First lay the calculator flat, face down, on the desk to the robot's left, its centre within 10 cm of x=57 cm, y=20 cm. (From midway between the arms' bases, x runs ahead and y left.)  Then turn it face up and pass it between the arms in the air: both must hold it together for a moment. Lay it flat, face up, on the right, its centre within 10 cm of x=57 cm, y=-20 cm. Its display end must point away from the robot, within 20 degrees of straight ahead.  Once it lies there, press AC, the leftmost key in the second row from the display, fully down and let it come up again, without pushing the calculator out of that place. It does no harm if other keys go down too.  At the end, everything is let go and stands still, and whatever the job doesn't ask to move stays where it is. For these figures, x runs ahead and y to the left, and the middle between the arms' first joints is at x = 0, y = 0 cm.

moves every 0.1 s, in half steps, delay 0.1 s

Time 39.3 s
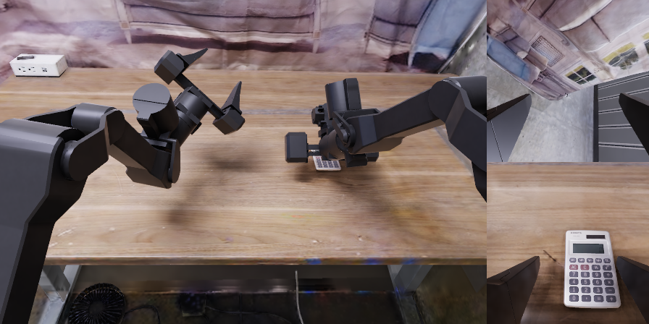C540 R541617402496572570600501505076 L488568408549466580427433516086

R496498500
hold
hold
hold
R500496502
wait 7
R500500500500500500460
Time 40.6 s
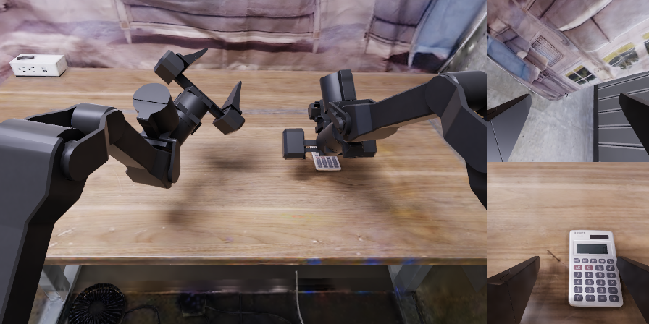C540 R540616402497575566600500505076 L488568408549466580427433516086

R500500500500500500460
R500502502500500500460
R498504500500502500461
R498506500500502500483
R500508500
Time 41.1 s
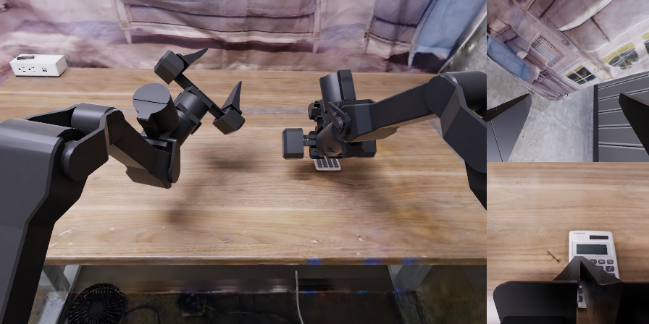C540 R540616402498575567600500504000 L488568408549466580427433516086

R500508500
R500508502
R500510500500502500500
R500512500
R500516498
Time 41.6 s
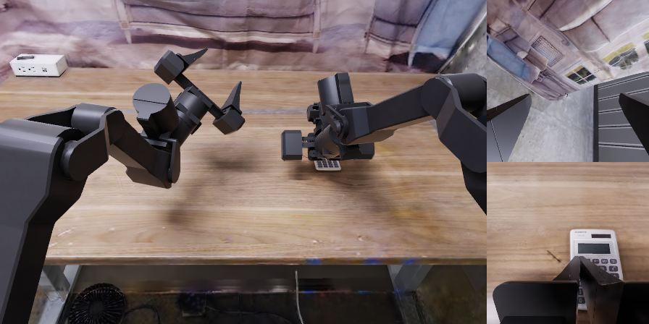C540 R540618402498574567600500503000 L488568408549466580427433516086

R500518498
R500514498
R500510498
R502510498
R500508498
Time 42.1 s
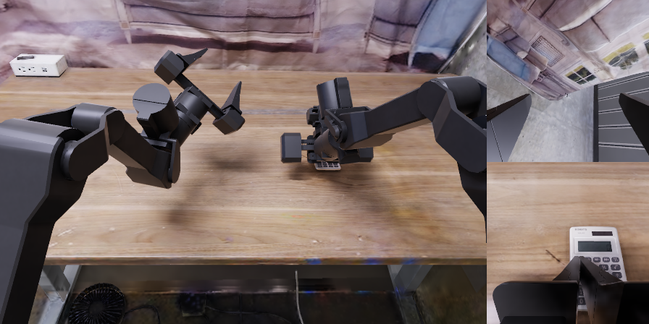C540 R540619403498574568600500502000 L488568408549466580427433516086

R500508496
R502506498
R500508496
R500506498
R500506498
R500506496
R502504498
R500504498
hold
R500500498
R502498498
R500494498
R502490498
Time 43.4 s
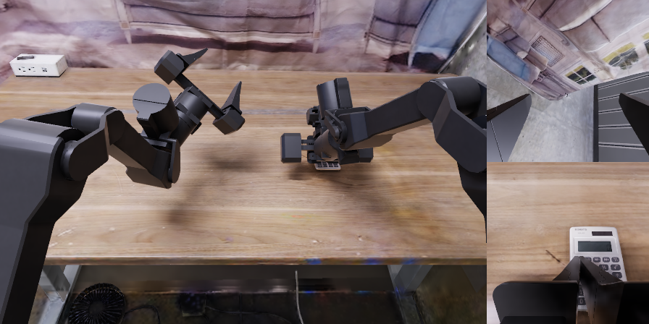C540 R540619403498574568600500502000 L488568408549466580427433516086

R500466496500500500516
R500448494500500500516
R501426488500500500540
R499414480502500502540
R499432482502500502540
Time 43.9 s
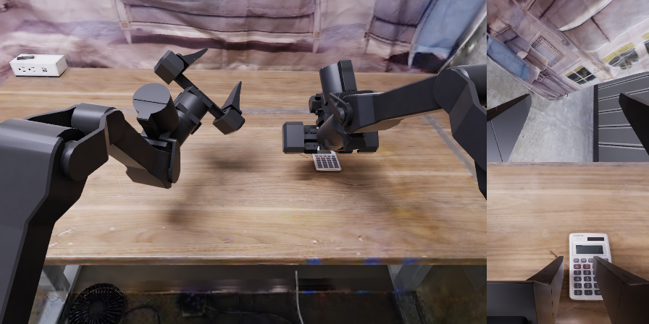C540 R540610400498575566600500503040 L488568408549466580427433516086

R501452486502500500535
R500476494500500500517
R500488500500500500507
R500494502
R500494502
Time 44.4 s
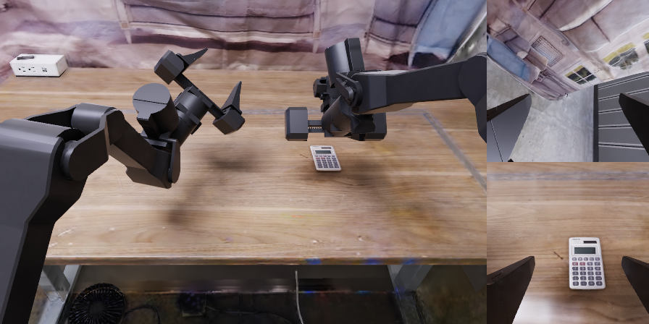C540 R540602398498575566600500502086 L488568408549466580427433516086

R500494502
R500494502
hold
hold
hold
